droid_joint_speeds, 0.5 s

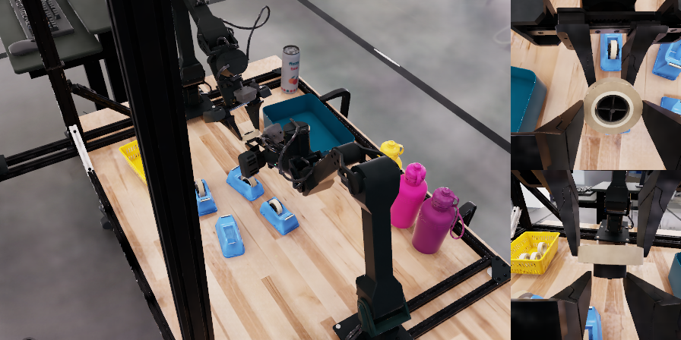R joints -4 111 53 44 -14 -4, 8 66 150, -15 96 -25, 99 16 1, 25. L joints -2 82 61 -34 -7 -8, 5 88 176, 9 -57 -82, -99 -15 0, 50. Camera -449 -754 981, 35 62 -70, 87 -49 0

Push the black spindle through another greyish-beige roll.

[0.00, 0.00, 0.00, 0.00, 0.00, 0.00, 0.82, 0.00, 0.03, 0.00, 0.03, -0.01, 0.00, 0.52]
